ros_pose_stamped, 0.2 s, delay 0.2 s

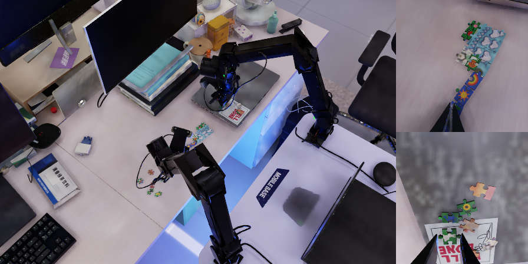R 347 -157 54, -3 0 -100, -8 -100 0, 21. L 358 80 16, 24 -73 -64, -95 -32 0, 0. Camera -120 610 1219, 33 -43 -84, -79 -61 0
right_pose: {position: {x: 0.3465, y: -0.1572, z: 0.0537}, orientation: {x: 0.999, y: -0.040, z: -0.016, w: 0.000}}
right_gripper: {position: 0.0210}
left_pose: {position: {x: 0.3579, y: 0.0805, z: 0.0160}, orientation: {x: 0.736, y: -0.529, z: 0.342, w: 0.248}}
left_gripper: {position: 0.0000}

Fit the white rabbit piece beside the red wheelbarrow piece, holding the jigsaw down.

right_pose: {position: {x: 0.3701, y: -0.0678, z: 0.0542}, orientation: {x: 0.885, y: -0.465, z: -0.014, w: 0.000}}
right_gripper: {position: 0.0159}
left_pose: {position: {x: 0.3568, y: 0.0807, z: 0.0115}, orientation: {x: 0.737, y: -0.529, z: 0.339, w: 0.249}}
